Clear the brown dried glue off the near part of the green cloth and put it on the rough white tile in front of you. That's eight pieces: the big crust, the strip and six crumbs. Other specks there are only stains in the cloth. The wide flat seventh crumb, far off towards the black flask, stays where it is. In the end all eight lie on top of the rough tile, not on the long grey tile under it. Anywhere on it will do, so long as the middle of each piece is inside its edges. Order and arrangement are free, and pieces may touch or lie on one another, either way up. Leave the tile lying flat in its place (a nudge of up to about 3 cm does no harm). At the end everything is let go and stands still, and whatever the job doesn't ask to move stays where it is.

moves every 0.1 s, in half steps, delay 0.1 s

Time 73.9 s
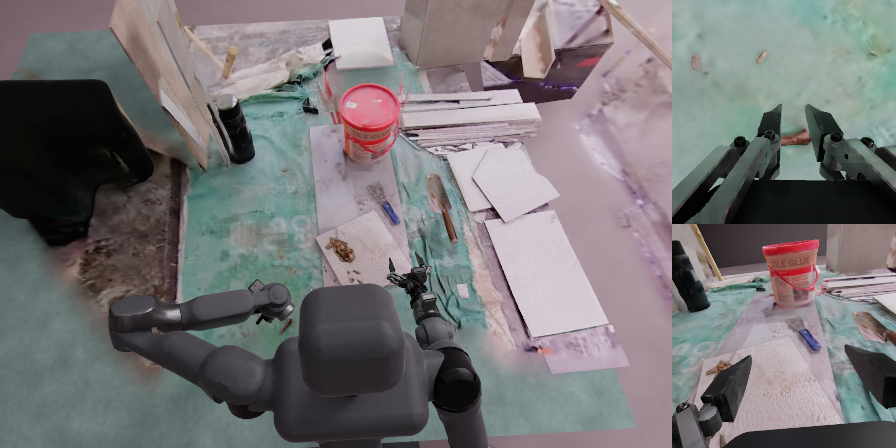C562 R545812388480528594598500521089e577787227 L433848346483597515564499577023e366741309

L443502454
L441508454498502500500
L445514458500504502500
L466512468
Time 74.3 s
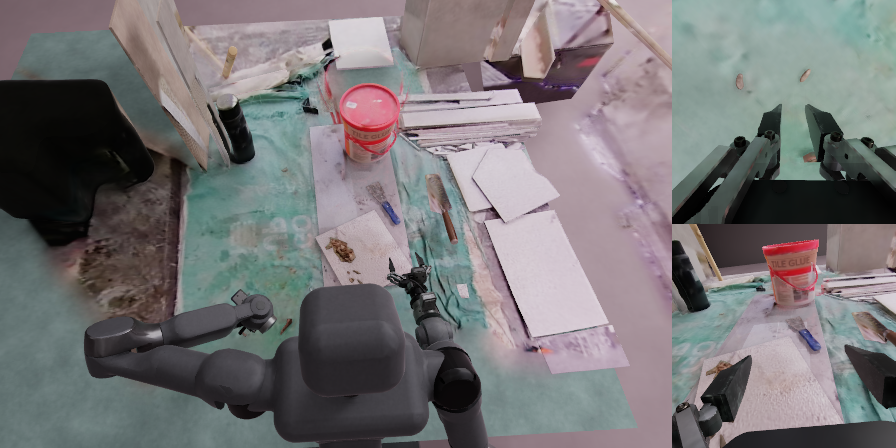C562 R545812388480528594598500521089e577787227 L421849339483597516565499576023e360735294

L476514472
L474516478
L470516474
L473514480
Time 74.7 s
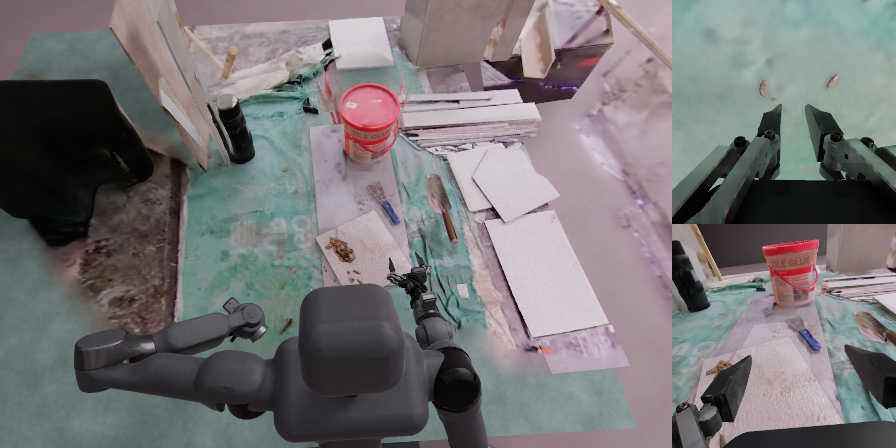C562 R545812388480528594598500521089e577787227 L415851335483597516566499575023e358733287

L483510485
L487510489
L487510491
L485510487
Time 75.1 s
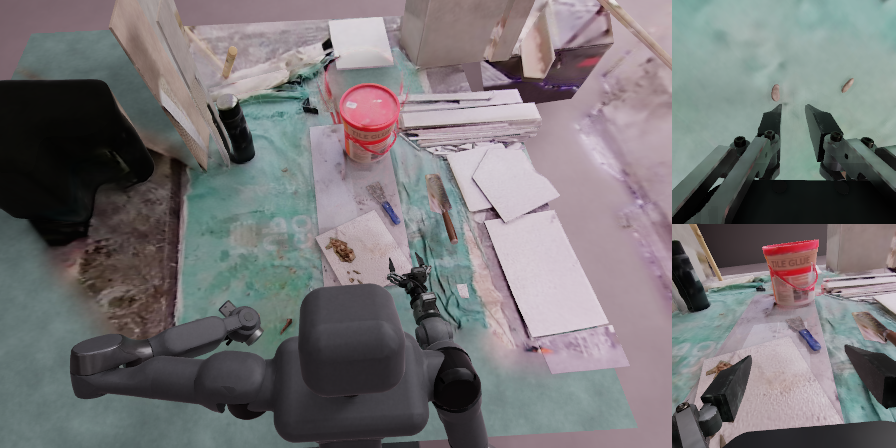C562 R545812388480528594598500521089e577787227 L412853333483597516566499575023e358732284

L485510487498500502500
L485510487
L487510489
L491506491
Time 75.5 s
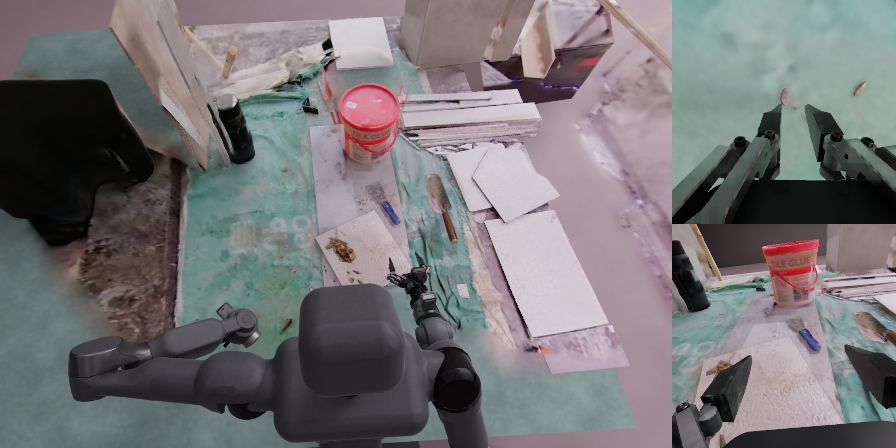C562 R545812388480528594598500521089e577787227 L410855332482597516566500575023e358731283

L495504492
L496502494
L498502494
L498502496
L498502496
L498502496
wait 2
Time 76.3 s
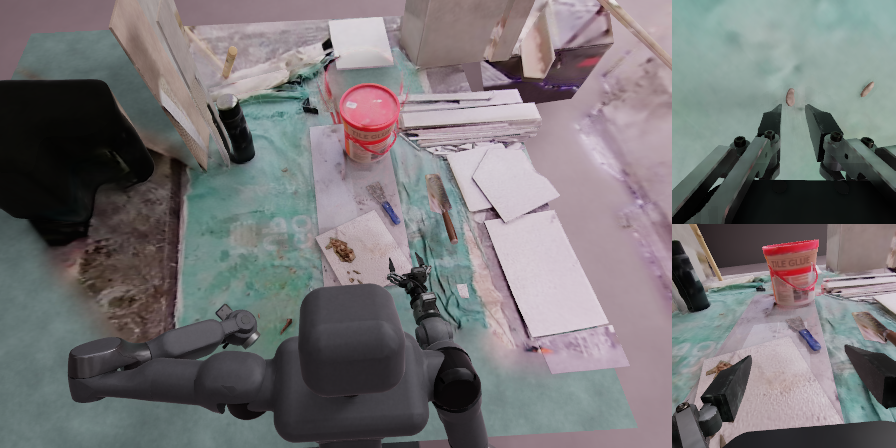C562 R545812388480528594598500521089e577787227 L409856331482597515566501575023e358731282

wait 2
L496508502
L494514502
L494516502502502500500
L496514502
